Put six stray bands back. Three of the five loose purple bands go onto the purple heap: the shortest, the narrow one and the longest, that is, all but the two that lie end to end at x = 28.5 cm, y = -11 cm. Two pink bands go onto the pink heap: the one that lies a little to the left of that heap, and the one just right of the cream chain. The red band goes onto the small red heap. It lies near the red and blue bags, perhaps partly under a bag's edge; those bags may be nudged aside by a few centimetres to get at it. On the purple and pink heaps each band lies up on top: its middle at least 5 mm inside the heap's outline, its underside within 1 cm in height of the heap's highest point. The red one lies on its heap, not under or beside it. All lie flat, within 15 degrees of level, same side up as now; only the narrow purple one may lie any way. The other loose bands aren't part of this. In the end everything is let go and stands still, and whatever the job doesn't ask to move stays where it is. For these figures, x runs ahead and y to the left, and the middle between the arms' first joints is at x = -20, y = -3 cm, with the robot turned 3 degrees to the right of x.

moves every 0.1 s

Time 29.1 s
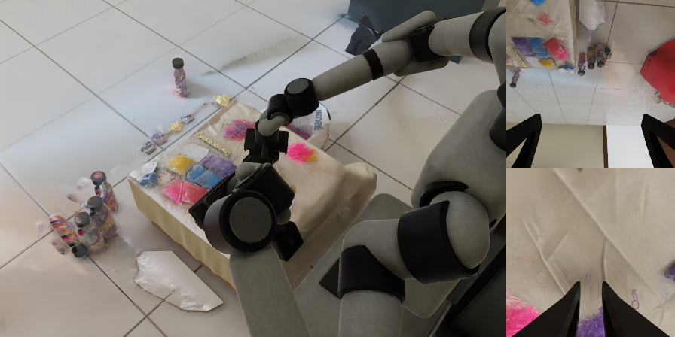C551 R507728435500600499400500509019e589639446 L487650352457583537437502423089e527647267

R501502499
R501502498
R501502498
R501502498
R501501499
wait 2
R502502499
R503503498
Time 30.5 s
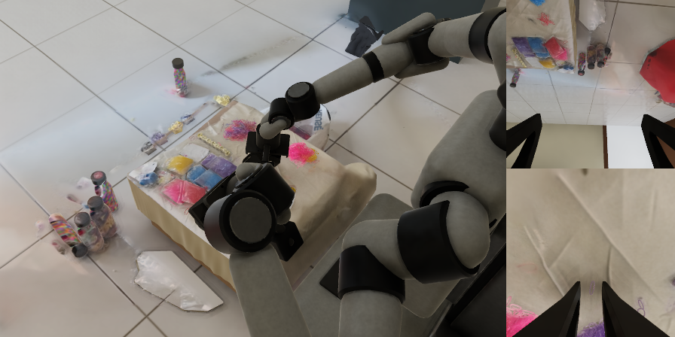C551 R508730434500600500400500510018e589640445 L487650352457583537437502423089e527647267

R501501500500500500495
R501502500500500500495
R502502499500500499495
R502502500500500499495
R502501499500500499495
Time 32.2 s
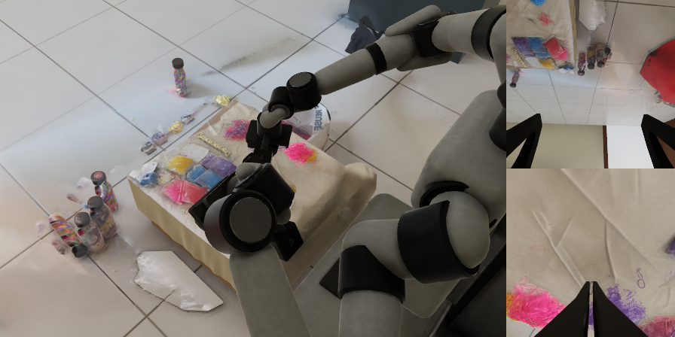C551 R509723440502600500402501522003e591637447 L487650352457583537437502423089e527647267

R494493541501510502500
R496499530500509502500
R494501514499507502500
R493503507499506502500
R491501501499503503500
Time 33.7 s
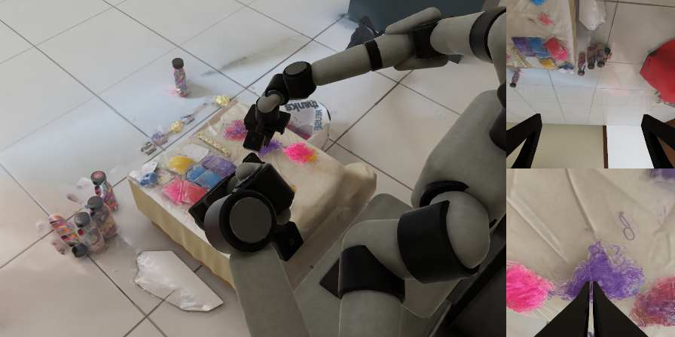C551 R508725451501600500407501536003e591638447 L487650352457583537437502423089e527647267

hold
R500500499500500500514
R500500499500500500508
hold
hold
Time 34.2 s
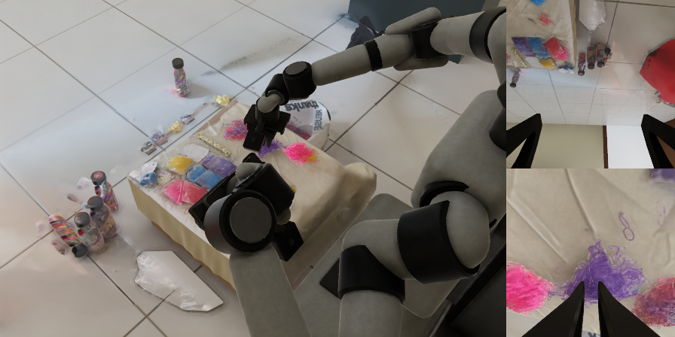C551 R508725451501600500407501536012e590638447 L487650352457583537437502423089e527647267

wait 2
R499494501500502500500
R498489501500504500500
R484486503501506500500
R472487506501508500500
R456491507500508500513
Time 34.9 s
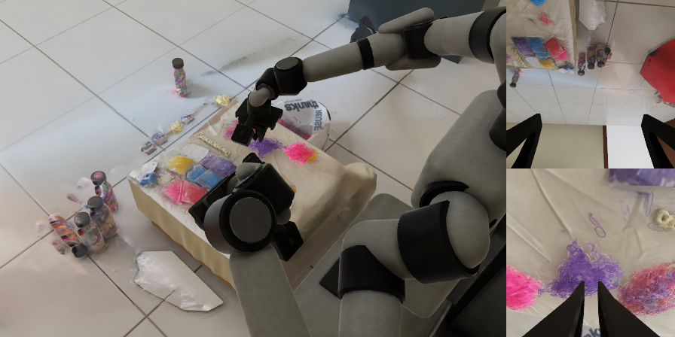C551 R501721453500600500410500545013e584638444 L487650352457583537437502423089e527647267

R448495506500508500513
R445499506500508500509
R444501500500506501500
R460510495499506500500
R476517491499505500500
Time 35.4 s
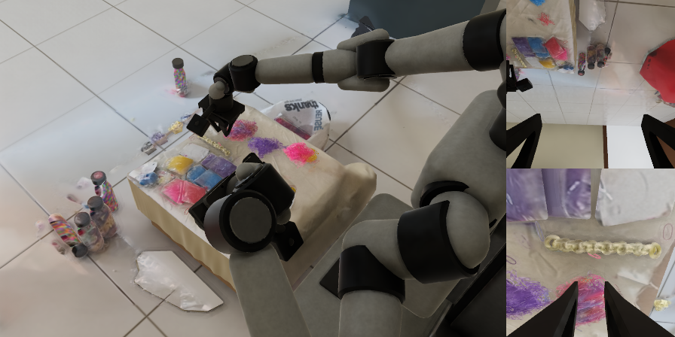C551 R479722458500600501419499558023e560640429 L487650352457583537437502423089e527647267

R488517491500505500500
R497517491499504499500
R499512495
R500507497
R501505497
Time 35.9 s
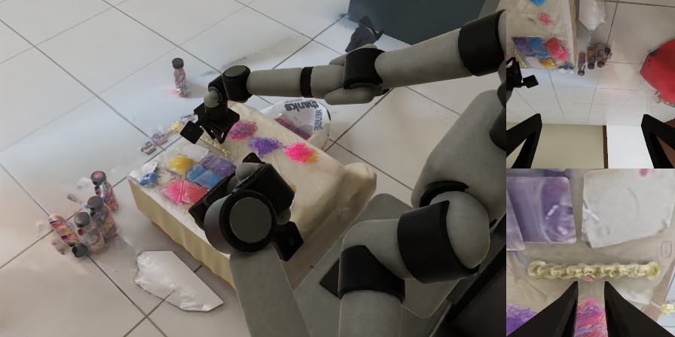C551 R476727456499600500422499563023e554642422 L487650352457583537437502423089e527647267

R501503497
hold
hold
hold
R502502498
R503504498
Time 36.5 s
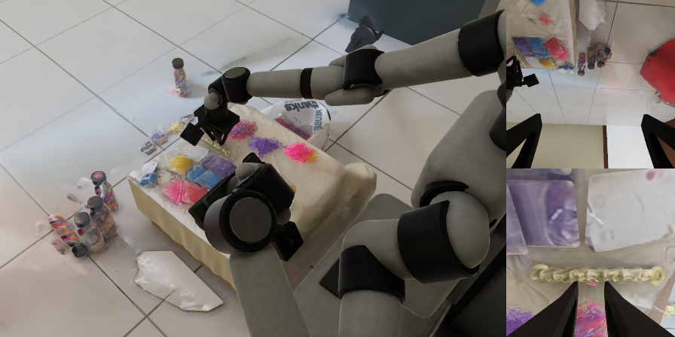C551 R476728455499600500421500562023e554642422 L487650352457583537437502423089e527647267

R503504500
R503504502
R502504503
R502505502
R501504500
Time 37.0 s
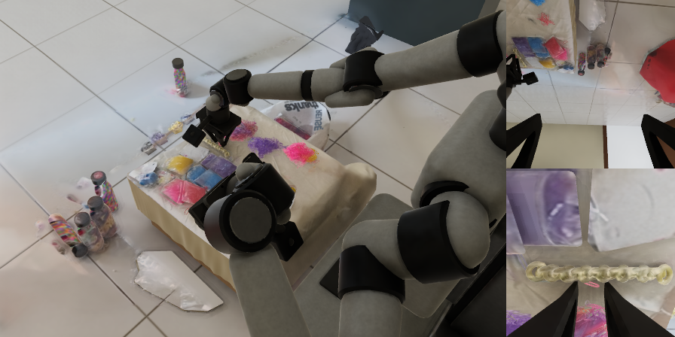C551 R477730456500600500422500562023e554643422 L487650352457583537437502423089e527647267

R500502498
R501502498
R501502499
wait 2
R501502500
hold
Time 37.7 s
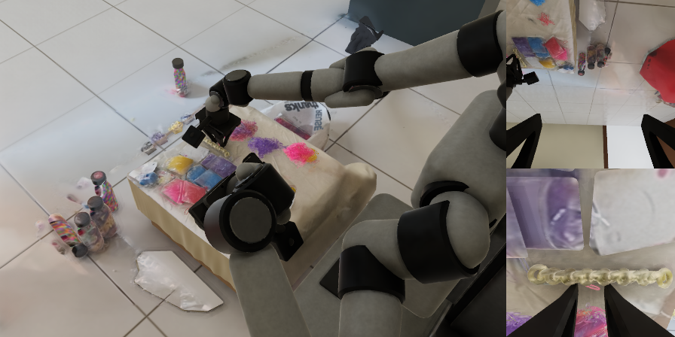C551 R477730456500600500422500562023e554643422 L487650352457583537437502423089e527647267

R501502500
R501502500
hold
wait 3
R501502500
R501502500500500500495
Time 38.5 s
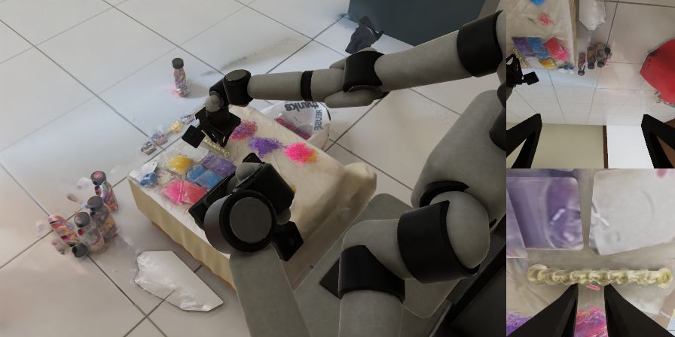C551 R477730456500600500422500562023e554643422 L487650352457583537437502423089e527647267

R501502499500500500495
R501502499500500500495
R501501499500500499495
R501501499499501499495
R502502499499500499495
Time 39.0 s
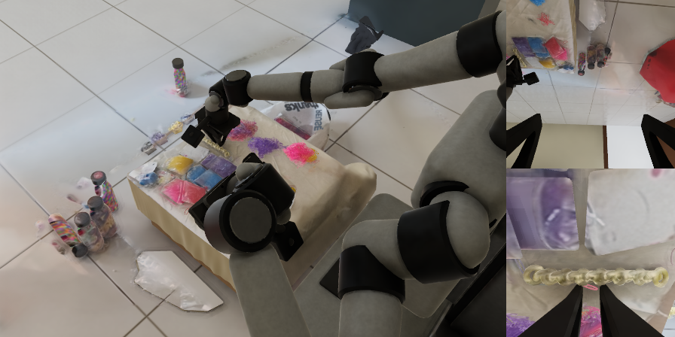C551 R477730456499600501422499562015e554644422 L487650352457583537437502423089e527647267

R502502498500500499495
R502502498500500499495
R501501499499500500495
R502501500499500500495
R502501500499501500495
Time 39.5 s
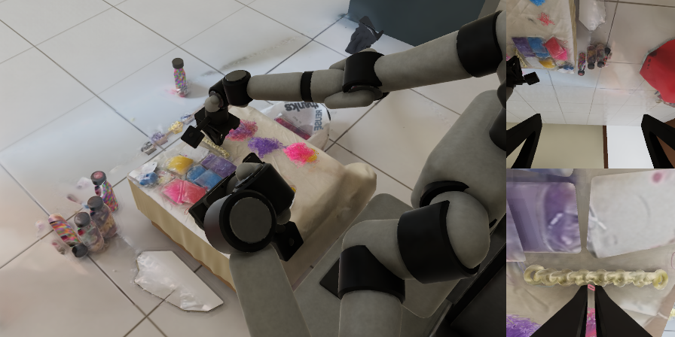C551 R476730455499600500421499562005e554643422 L487650352457583537437502423089e527647267

R502501501500500499495
R502501501501500499495
R501501500
hold
R501499501499501500508
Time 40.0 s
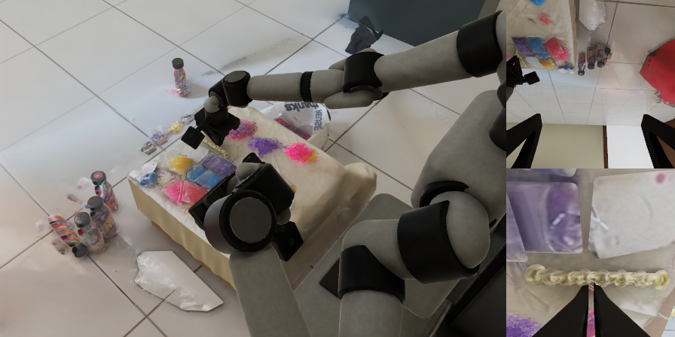C551 R477730455500600501421499561004e554643422 L487650352457583537437502423089e527647267

R501497501
R502493502499500498500
R502489503
R499484504501489500500
R496479505502478502500
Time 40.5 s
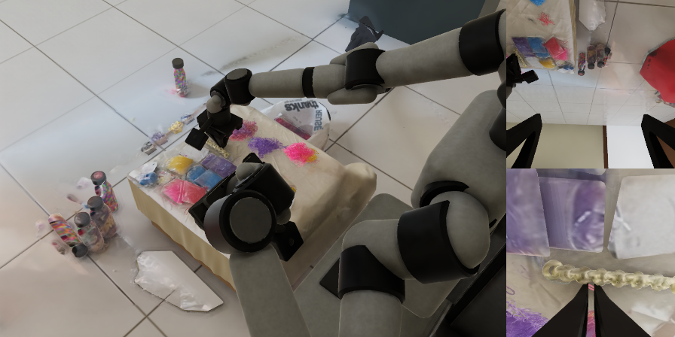C551 R479730453504600497418505558005e554642423 L487650352457583537437502423089e527647267

R500469508502474503500
R504460506502473503500
R524468503503484502500
R542481501503495502500
R554493499
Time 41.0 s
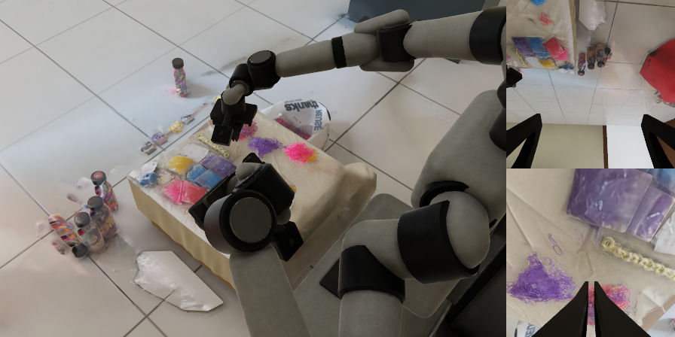C551 R491720450502600497404503526005e574634440 L487650352457583537437502423089e527647267

R555494502502502501500
R552491499503501502500
R549490495503500503500
R548492494
R549494497
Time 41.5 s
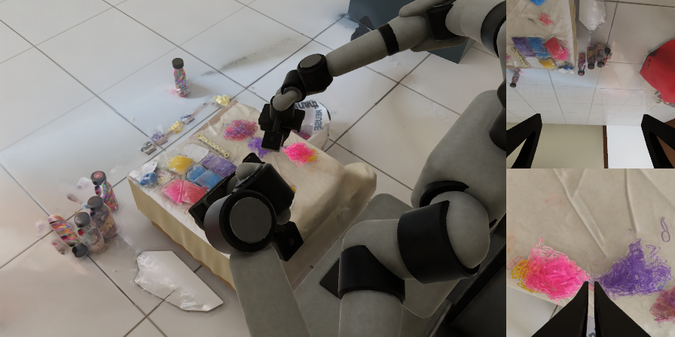C551 R520720447502600499404503528005e597627449 L487650352457583537437502423089e527647267

R534499498
R520505500
R505506500
R501507499
R496504499
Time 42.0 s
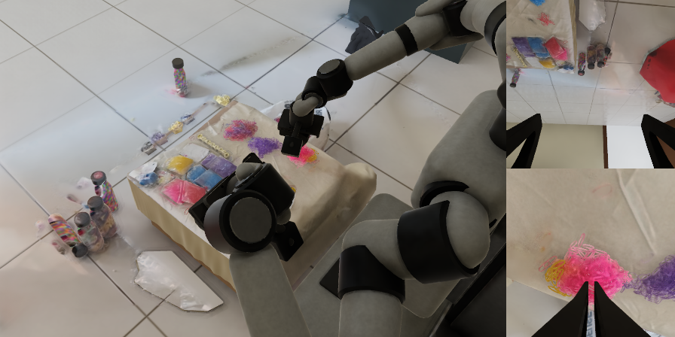C551 R529724446502600498404503529005e604626450 L487650352457583537437502423089e527647267

R495501500
R494498500502499502500
R493497499502499502500
R493496500502499502500
R493496500502498502500
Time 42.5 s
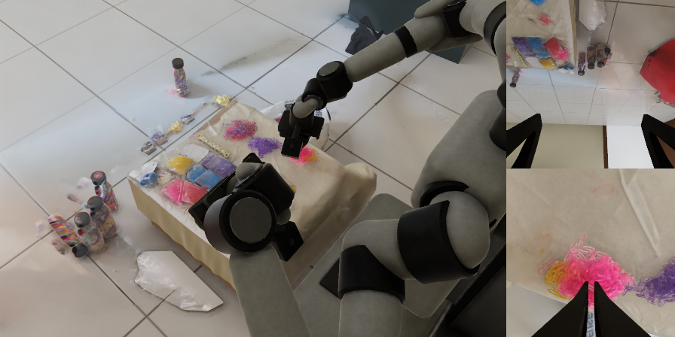C551 R529725446502600499404503530005e604626450 L487650352457583537437502423089e527647267

R494496500502498502500
R494496500501498502500
R495497499
R496497500
R497497500
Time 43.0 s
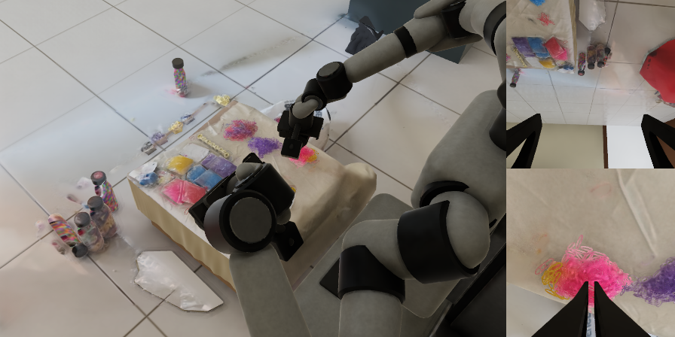C551 R528725446501600500404501529005e603626450 L487650352457583537437502423089e527647267

R498498501
hold
hold
hold
R500500500500500500520
R500500500500500500520
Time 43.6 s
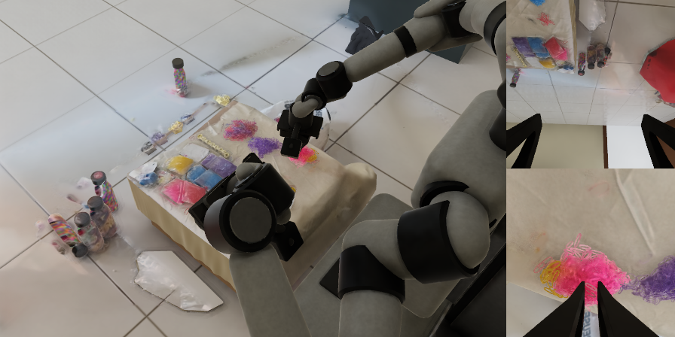C551 R528725447501600500404501529016e603626450 L487650352457583537437502423089e527647267

R500500500500500500513
hold
hold
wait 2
R500493500
R500487500500499500500
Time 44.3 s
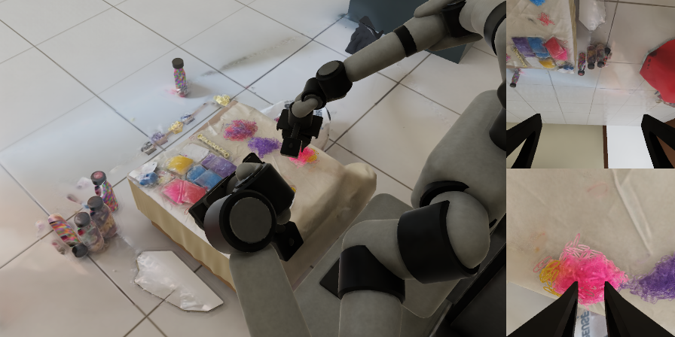C551 R527723446500600500404500528023e603626450 L487650352457583537437502423089e527647267

R495476496500498500500
R493470494500498499500
R475478482500497499500
R460490473499498500500
R449498464499497500500
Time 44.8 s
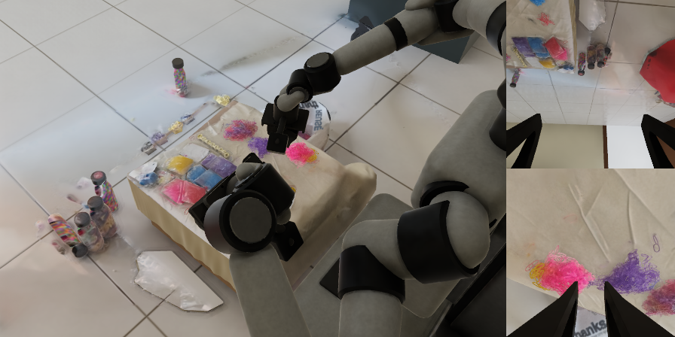C551 R515714439500600501403499522023e596624448 L487650352457583537437502423089e527647267

R451501462499496499500
R451501464499497499500
R450500463499497500500
R450500463499497500500
R451501462499496499500
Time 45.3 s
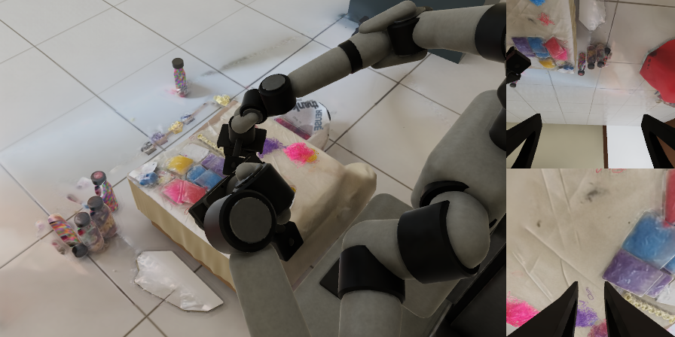C551 R491714423500600501401499516023e574631439 L487650352457583537437502423089e527647267

R451500462499496499500
R451500460499496500500
R451500458498496500500
R451501458498495499500
R456510461498495499500
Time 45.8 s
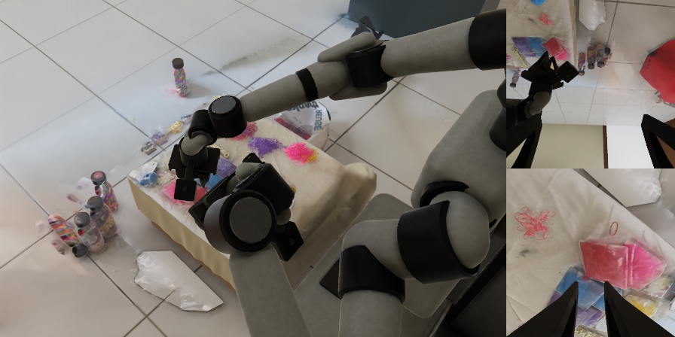C551 R466714408499600502401499510023e553636419 L487650352457583537437502423089e527647267

R461518462498496499500
R480527472498497499500
R495531478498496499500
R502526486497497499500
R504520493498498498500
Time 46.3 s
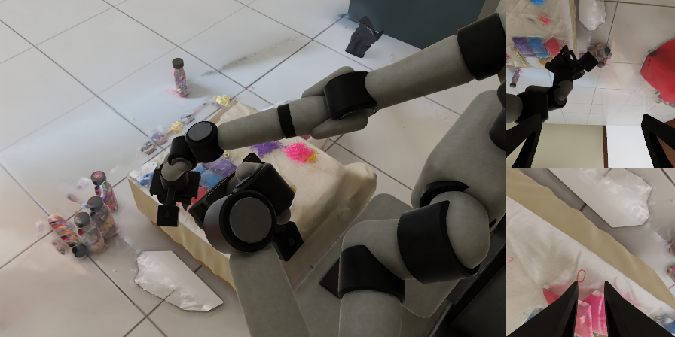C551 R458725401499600502400499505023e543639401 L487650352457583537437502423089e527647267

R503513496e505520502
R503508494
R502504494
R502503499
R502502500
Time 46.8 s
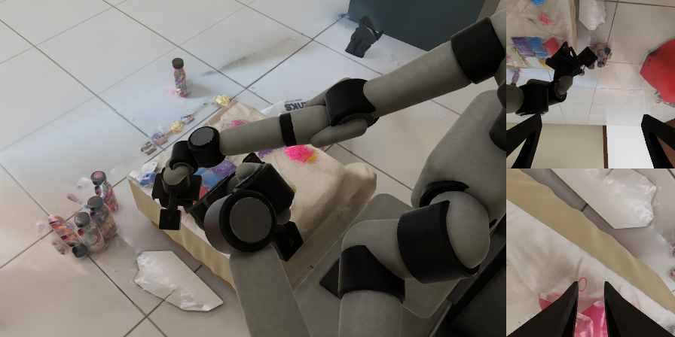C551 R458728400500600502400500504023e544644402 L487650352457583537437502423089e527647267

R502502497
R502501497
R502501497
R502501498
R501501498
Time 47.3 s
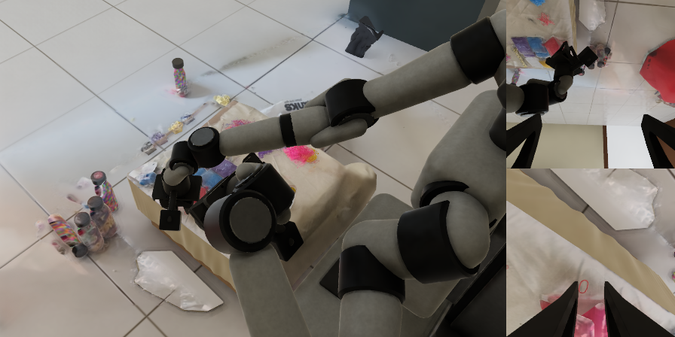C551 R459728400500600501400500504023e544644401 L487650352457583537437502423089e527647267

hold
hold
hold
hold
R502500501
R505502502
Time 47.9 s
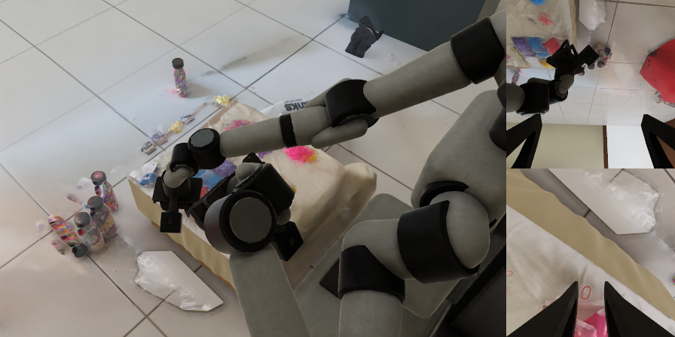C551 R460728398501600499400501503023e544644402 L487650352457583537437502423089e527647267

R504502505
R503502510e508509511
R501502506e507511509
R503504502
R505508503
